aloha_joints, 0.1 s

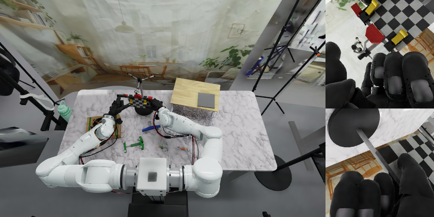R joints -32 -69 0 -74 19 15 -27, 565 94 186, 12 96 -25, -99 15 9, 6, tips 11 -133 188, 20 -140 179, 11 -119 113, 15 -111 103, 21 -115 96. L joints 81 -19 -55 -119 -26 8 32, 492 198 329, 43 -89 -14, 89 44 -10, 59, tips -48 120 204, -38 186 204, -11 118 119, -7 115 105, 2 117 92. Camera -141 -50 1289, 52 2 -85, 2 -100 -1
[1.406, -0.329, -0.955, -2.078, -0.452, 0.145, 0.557, 0.65, -0.048, 0.120, 0.204, -0.038, 0.186, 0.204, -0.011, 0.118, 0.119, -0.007, 0.115, 0.105, 0.002, 0.117, 0.092, -0.567, -1.200, -0.008, -1.285, 0.327, 0.265, -0.466, 0.06, 0.011, -0.133, 0.188, 0.020, -0.140, 0.179, 0.011, -0.119, 0.113, 0.015, -0.111, 0.103, 0.021, -0.115, 0.096]

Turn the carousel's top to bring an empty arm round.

[1.407, -0.329, -0.955, -2.078, -0.452, 0.145, 0.557, 0.66, -0.048, 0.120, 0.204, -0.037, 0.185, 0.204, -0.011, 0.118, 0.119, -0.007, 0.115, 0.105, 0.002, 0.117, 0.092, -0.562, -1.196, -0.013, -1.274, 0.325, 0.252, -0.459, 0.00, 0.010, -0.133, 0.189, 0.020, -0.140, 0.179, 0.011, -0.119, 0.113, 0.015, -0.111, 0.103, 0.021, -0.115, 0.096]
